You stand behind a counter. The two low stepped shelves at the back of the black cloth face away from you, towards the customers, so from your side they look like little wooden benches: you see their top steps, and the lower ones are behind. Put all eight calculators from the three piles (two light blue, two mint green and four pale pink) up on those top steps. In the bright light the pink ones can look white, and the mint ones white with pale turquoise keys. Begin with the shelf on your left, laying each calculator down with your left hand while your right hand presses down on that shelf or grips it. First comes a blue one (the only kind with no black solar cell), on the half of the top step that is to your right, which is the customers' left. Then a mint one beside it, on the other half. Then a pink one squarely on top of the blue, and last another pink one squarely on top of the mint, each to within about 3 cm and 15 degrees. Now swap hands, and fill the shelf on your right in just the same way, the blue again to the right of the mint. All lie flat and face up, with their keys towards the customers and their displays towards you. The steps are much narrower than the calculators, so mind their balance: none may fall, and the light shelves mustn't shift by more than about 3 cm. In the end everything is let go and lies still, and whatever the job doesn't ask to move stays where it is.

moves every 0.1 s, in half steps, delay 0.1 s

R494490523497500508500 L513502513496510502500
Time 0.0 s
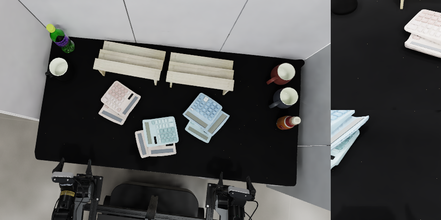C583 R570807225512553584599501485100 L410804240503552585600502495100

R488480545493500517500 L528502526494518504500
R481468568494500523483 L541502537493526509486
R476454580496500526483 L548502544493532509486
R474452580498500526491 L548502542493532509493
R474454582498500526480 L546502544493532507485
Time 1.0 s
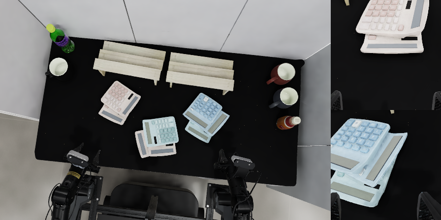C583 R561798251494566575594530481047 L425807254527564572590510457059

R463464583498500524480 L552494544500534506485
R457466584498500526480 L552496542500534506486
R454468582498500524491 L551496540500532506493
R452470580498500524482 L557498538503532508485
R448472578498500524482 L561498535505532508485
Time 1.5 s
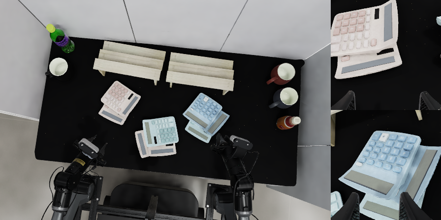C583 R554793266483568571588543479019 L436808261539568562576514436038

R448474576498502522491 L561500533505530508493
R444474577500502522490 L563502531507530511500
R442478577500504522491 L567502529507530513500
R444476575500502522500 L566502527509528513500
R442478575500504522500 L568502527509526511500
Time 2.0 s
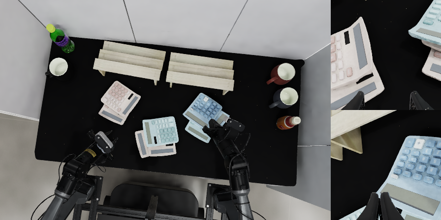C583 R544792279475569568581553475000 L448809265546570554560521423031

R438480575500504522500 L574504526509526511500
R437482571500504520500 L574504524511524513500
R437484571500504520500 L578504522513524513500
R435486571498504522500 L580504522513524513500
R437486569498506522500 L580502522515524513500
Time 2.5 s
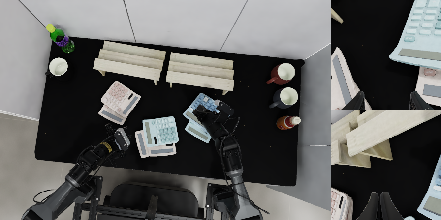C583 R531790295468568566572563470000 L464812270548573548538532413031

R435488567498506522500 L584504519515524513500
R433490568500506520500 L586504517515524513500
R433490568500506520500 L583504515515524513500
R431492568498506520500 L585506515517524513500
R431494568498508522500 L587508513517524513500
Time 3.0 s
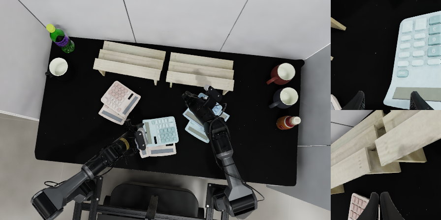C583 R519791308462566565562570464000 L480814273549574547518544412031

R431496564498508522500 L585508513517522513500
R431502562496506520500 L587506513519522513500
R431504564496506520500 L589508511519522513500
R435506561496506520500 L587508511519522513500
R436516557493508519500 L587510509519522513500
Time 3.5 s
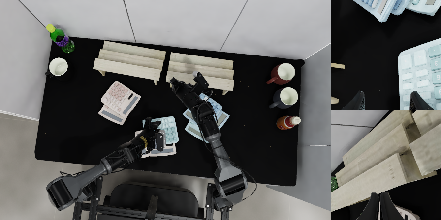C583 R507793319458564564552575459000 L496816275548573548500555416031

R438524557491508519500 L589512509519522515500
R442526553491508517500 L585514507519520515500
R453536542493508513500 L583516507519518515500
R462540531495508510500 L577516506519518515500
R470538524497508508500 L569514507517516513500
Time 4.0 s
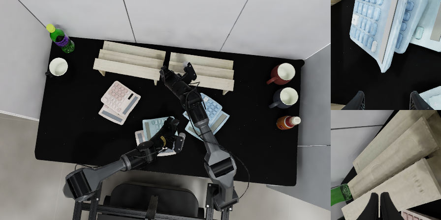C583 R496802330455565562540576449000 L515819277549571550479566427031

R476526524501506508500 L554512504515512511500
R485512519504504506500 L544508502513510509500
R491502513506504504500 L536508503511508507500
R493496509506502504500 L532506501508508505500
R493502507 L528506502508506505500
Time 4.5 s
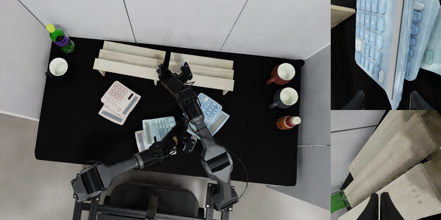C583 R493807333455564563535577447000 L524821278549570553471570435031

R494504504 L524506500506506506500
R494504502 L522504500506506506500
R494506502504500500500 L520504500506506504500
R494506502 L520504500506506504500
R494502502 L516504499504504504500
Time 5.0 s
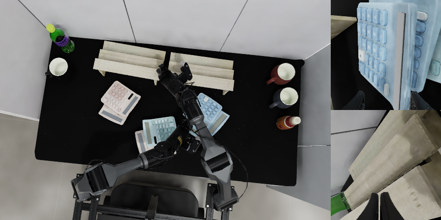C583 R493808333456564563535577447000 L528822279549569554467572439031

R492500503 L512502497
R492496503 L508500497
R494496502 L506500498
R494496502 L504502498
R494496502 L504502498
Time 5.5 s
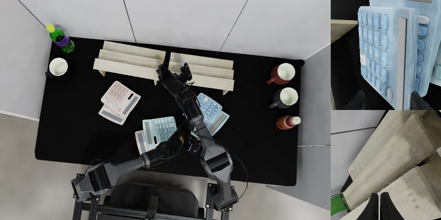C583 R493809333456563564535577447000 L529822279549569554465572440031

R494498502
R496500502
hold
hold
hold
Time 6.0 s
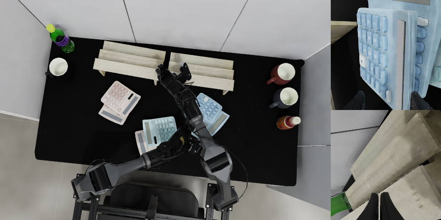C583 R493808333455562564535578448000 L529822279548569554465572440031

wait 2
R502528498500502500500 L504514498
R502554494 L506526496
R502552494 L506524494498500498500
R500530494 L512532503
R500510498 L517536513496502498500
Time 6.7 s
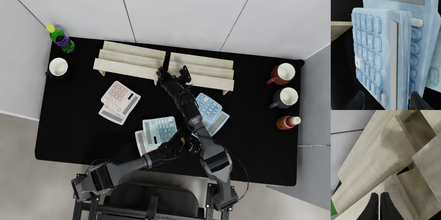C583 R493816333457563564536577448000 L530825279548569554464572440031

R500506498502502502500 L519538517
R500504498 L513524517
R500506498 L511516517498500496500
R500506498 L511514515496500494500
R500508498 L511512515496500494500
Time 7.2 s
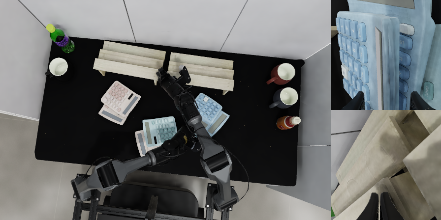C583 R493819333457562565535578449000 L533832281548570553463571440031

R500508498 L509512513
R500514496 L507510509
R500520496 L507510509
R500522494 L507508509
R499522492 L503506508
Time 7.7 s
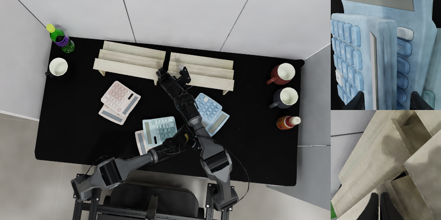C583 R493819334456560567534580451000 L535835282548571552463570439031

R501522492494502500500 L500502504
R501522492494500498500 L500500504500498496469
R501522490492500499500 L498500504500498498469
R501522490492500499500 L498502502498498498484
R501522490492500499500 L498502502498498498484
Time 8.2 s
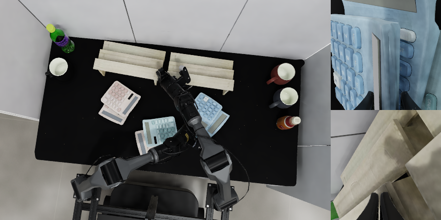C583 R493819334456559568534581451000 L535835282549570552464570439017

R501520490492500499500 L498502502498500498484
R501520490492500499500
R501520492492500499500
R501518492494500498500
R500516494
R500516494
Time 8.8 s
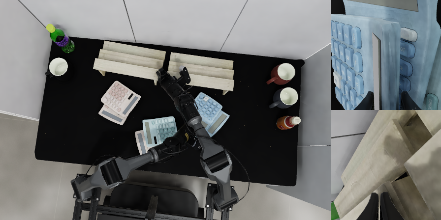C583 R493819334456559568533581450000 L535835282549570552464570439017

R500516494
R500514494
R500514494
R500516496
R500516496 L496490498
R500514496 L494478496
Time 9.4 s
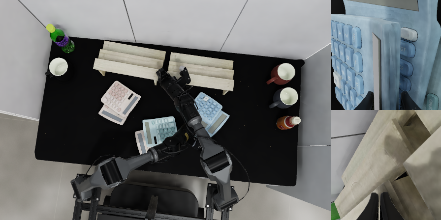C583 R493819334456559568532581450000 L535835283549570551464570439017

R500514496 L472466482500496500490
R500514496 L451456470500494500490
R500514496 L447448462
R500512496 L443446462502494498490
R500514496 L439450463504492498490
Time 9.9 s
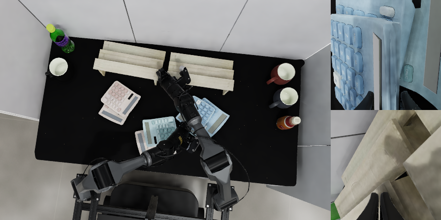C583 R493819334456559568532581450000 L525832277546573551465567435017

R500514496 L433454463504490500490
R500512496 L454462476504492500490
R500512496 L452464480504492498490
R500512496 L442466481504490496490
R500512496 L428464478504486496490
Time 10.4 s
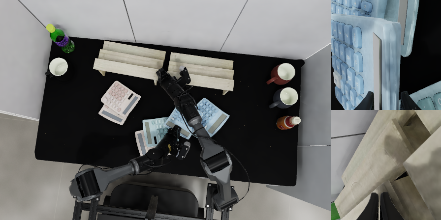C583 R493819334456559568532581450000 L511828270541574553469566432017

R500514496 L451468486504490496490
R500512496 L449464494506490496490
R500512496 L442460497507490493490
R500512496 L426458498509488493490
R500514496 L446462502510490495490
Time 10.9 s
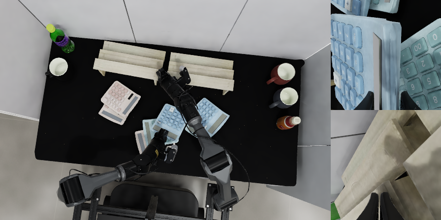C583 R493819334456559568532581450000 L497824267538573557476567430017

R500514496 L447458512514490495490
R500512496 L441454521518490497490
R500512496 L428448528520488496490
R500512496 L448456524518490497490
R500514496 L446456530520488496490
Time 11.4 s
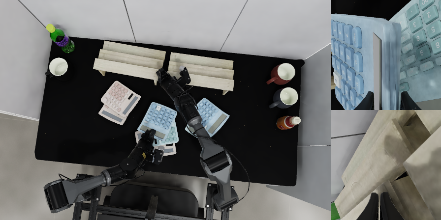C583 R493819334456559568532581450000 L486819269536569563480571433017

R500514496 L439454535524486494490
R500512496 L429448542528486494490
R500512496 L449454534522488494490
R500514496 L451454540522488496490
R500514496 L448452546524486496490
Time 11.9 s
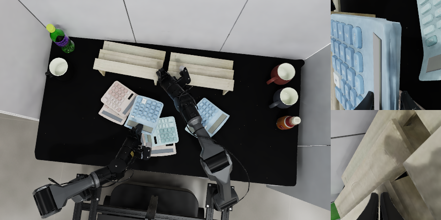C583 R493819334456559568532581450000 L473813274531560574488579440017

R500514496 L436448555528484496490
R500512496 L455454542522488496490
R500512496 L472454552516490501490
R500514496 L483454568510490505490
R500512496 L485450583509490507490
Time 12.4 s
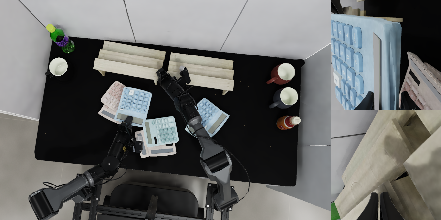C583 R493819334456559568532581450000 L463808284524552582493585448017

R500512496 L493462561506494506490
R500512496 L501470564500496506490
R500514496 L512472573497498508490
R500514496 L515470581495498508490
R500512496 L515476581495498508490
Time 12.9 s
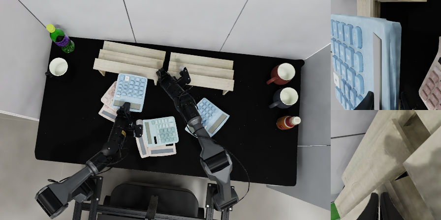C583 R493819334456559568532581450000 L462805299516556581491583445017

R500512496 L516482577493500507490
R500512496 L518484569494500504490
R500514496 L515484557496502504490
R500514496 L512486547498502502490
R500512496 L509486539498502502490
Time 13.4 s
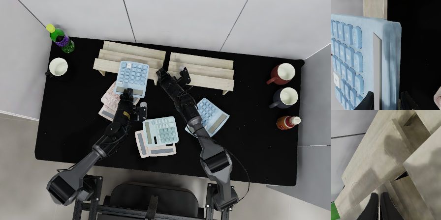C583 R493819334456559568532581450000 L464805311513563577488578438017

R500514496 L509486533
R500512496 L508486529500502502490
R500512496 L506486526
R500512496 L506484526500502502490
R500514496 L506484526
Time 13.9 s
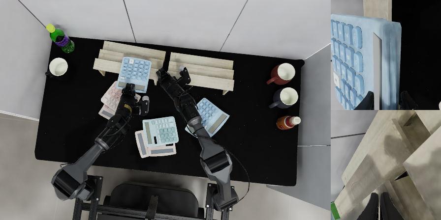C583 R493819334456559568532581450000 L466807316513566574487575436017

R500514496 L506484526500500500490
R500512496 L504482520
R500512496 L503480514
R500514496 L501480510
R500512496 L503480508506502500490
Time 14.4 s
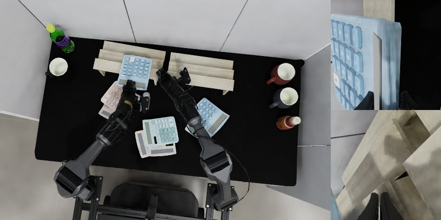C583 R493819334456559568532581450000 L466808318513568573487574434017

R500512496 L503480508506502500490
R500512496 L503478508506502500490
R500514496 L503480508
R500512496 L502486506
R500512496 L500492504
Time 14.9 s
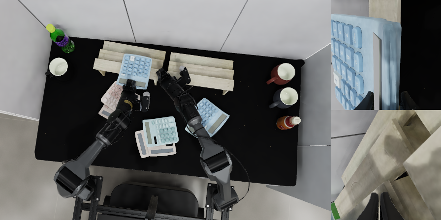C583 R493819334456559568532581450000 L466806318513567573487575435017

R500512496 L500494502
R500514496 L500496502
R500512496 L502496500
R500512496
R500512496
R500514496 L514506503
